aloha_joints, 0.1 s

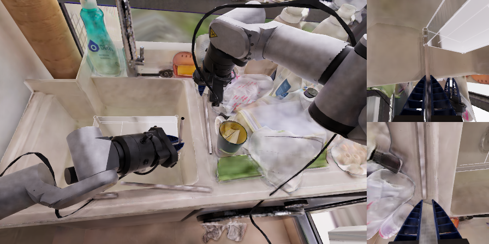R joints -82 -37 70 -51 102 -71 -51, 550 -173 26, 16 -1 -99, 9 100 1, 21. L joints -32 40 -57 -109 -148 -32 84, 364 -68 0, 41 -71 -57, 87 48 2, 9. Camera 115 7 507, 53 -15 -83, -10 -99 12
[-0.556, 0.692, -0.987, -1.910, -2.578, -0.553, 1.458, 0.09, -1.431, -0.653, 1.226, -0.898, 1.779, -1.238, -0.895, 0.20]

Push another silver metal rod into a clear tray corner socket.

[-0.582, 0.707, -1.000, -1.890, -2.546, -0.529, 1.474, 0.00, -1.431, -0.653, 1.226, -0.898, 1.779, -1.238, -0.895, 0.21]
